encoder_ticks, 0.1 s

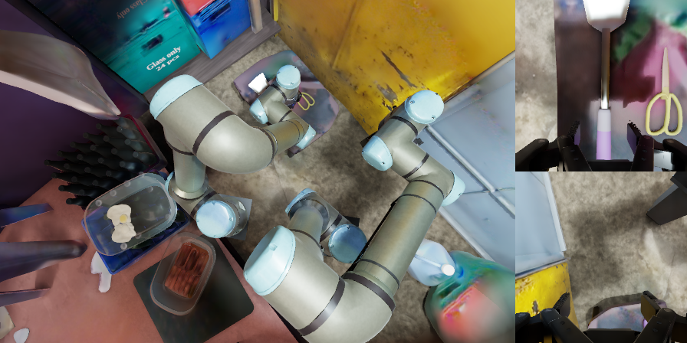R joints 58 -107 131 -115 -90 -69, 352 -269 462, 0 0 -100, -62 79 -1, 85. L joints 57 -64 124 -150 -90 -261, 473 54 254, -1 0 -100, 75 -66 0, 61. Camera 86 10 1391, 10 10 -99, 17 -98 -9
2708,827,3543,738,1021,1258,85,2693,1325,3454,345,1021,-924,61

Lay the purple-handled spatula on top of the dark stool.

2708,827,3543,738,1021,1258,86,2696,1307,3453,364,1021,-921,70
